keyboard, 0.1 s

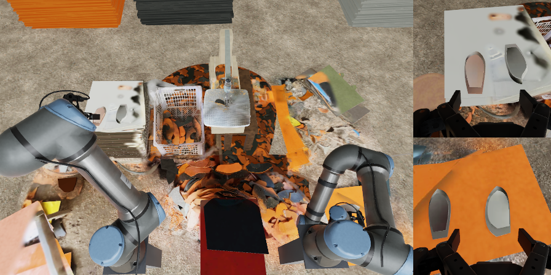R 782 1496 252, 56 83 -6, -10 0 -100, 87. L -613 1018 709, 6 83 56, 99 0 -11, 88. Camera 1073, -2 87 49, 100 2 0

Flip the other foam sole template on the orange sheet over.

R> a2 r1 w1
